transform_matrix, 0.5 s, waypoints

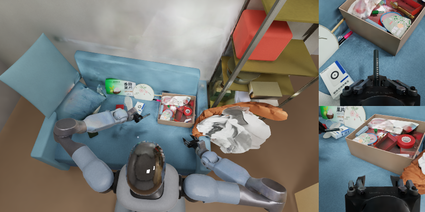R 396 -235 162, 69 37 -62, 47 -88 0, 60. L 550 124 122, 41 -40 -82, -83 -53 -16, 12. Camera -105 -42 1425, 51 2 -86, 8 -100 2
right matrix: 0.547 0.470 0.692 0.396 0.290 -0.883 0.370 -0.235 0.785 -0.001 -0.619 0.162; gripper: 0.060
left matrix: 0.374 -0.831 0.413 0.550 -0.742 -0.535 -0.404 0.124 0.556 -0.155 -0.816 0.122; gripper: 0.012

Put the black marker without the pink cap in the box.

right matrix: 0.548 0.470 0.692 0.396 0.291 -0.883 0.369 -0.235 0.784 0.000 -0.620 0.162
left matrix: -0.114 -0.918 0.379 0.649 -0.860 -0.100 -0.501 -0.040 0.497 -0.383 -0.778 0.182; gripper: 0.000
